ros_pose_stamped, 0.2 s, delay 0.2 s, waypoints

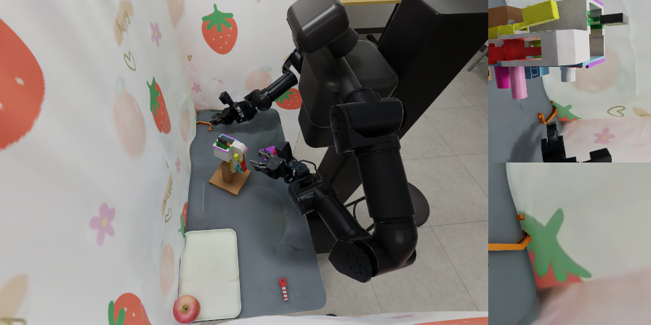R 401 -332 52, 82 -27 -50, -34 -94 -6, 28. L 218 49 198, 67 -67 -33, -71 -71 1, 49. Camera 323 575 956, -5 -56 -83, -100 10 0
right_pose: {position: {x: 0.4008, y: -0.3319, z: 0.0517}, orientation: {x: 0.852, y: -0.163, z: 0.494, w: 0.062}}
right_gripper: {position: 0.0283}
left_pose: {position: {x: 0.2181, y: 0.0495, z: 0.1982}, orientation: {x: 0.755, y: -0.311, z: 0.533, w: 0.223}}
left_gripper: {position: 0.0485}

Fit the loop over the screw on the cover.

right_pose: {position: {x: 0.4116, y: -0.3361, z: 0.0457}, orientation: {x: 0.852, y: -0.158, z: 0.494, w: 0.070}}
right_gripper: {position: 0.0287}
left_pose: {position: {x: 0.2182, y: 0.0494, z: 0.1982}, orientation: {x: 0.755, y: -0.310, z: 0.532, w: 0.223}}
left_gripper: {position: 0.0484}
